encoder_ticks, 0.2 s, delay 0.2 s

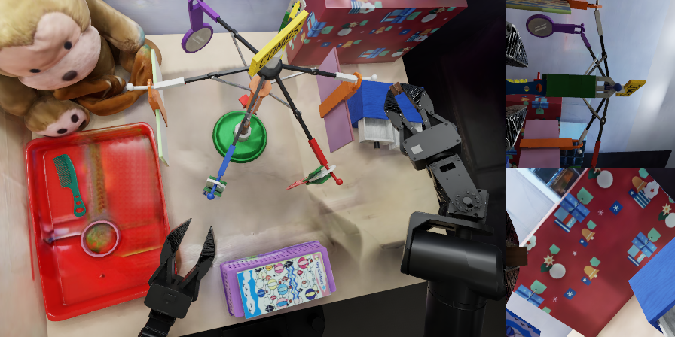R joints 11 -1 2 -131 -129 -35 -31, 521 -270 259, 94 -1 -35, -22 75 -63, 17. L joints 26 21 -19 -77 22 -65 -21, 315 152 188, 82 -48 31, -51 -86 2, 36. Camera 325 142 731, 16 -19 -97, -15 -97 17
2168,2033,2067,553,582,1650,1690,17,2341,2285,1835,1172,2300,1313,1814,36

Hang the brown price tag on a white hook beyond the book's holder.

2098,2038,2144,480,401,1409,1809,0,2341,2285,1835,1172,2300,1313,1814,36
